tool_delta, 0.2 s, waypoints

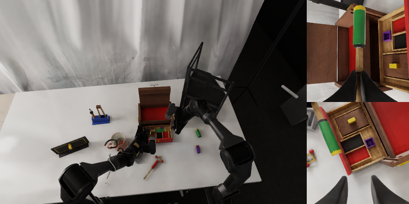R 100 887 465, -38 92 6, 31 6 95, 30. L -44 910 432, 39 45 80, 0 87 -50, 8. Camera 1057, -1 82 57, 100 1 0

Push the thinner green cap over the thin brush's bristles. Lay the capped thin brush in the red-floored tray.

R481513504499494515505 L513471513495503493492
